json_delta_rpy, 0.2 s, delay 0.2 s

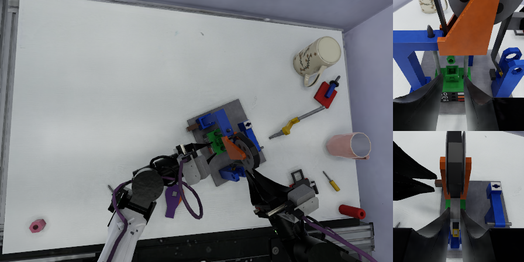R 257 -56 194, 90 39 -21, 40 -92 1, 12. L 319 27 144, 38 -92 3, -92 -38 -2, 26. Camera 297 199 700, 12 -23 -97, -2 -97 23

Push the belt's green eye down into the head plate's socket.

{"right": {"grip": 0.00}, "left": {"position": {"x": 3.1, "y": -5.9, "z": 0.4}, "grip": 0.32}}
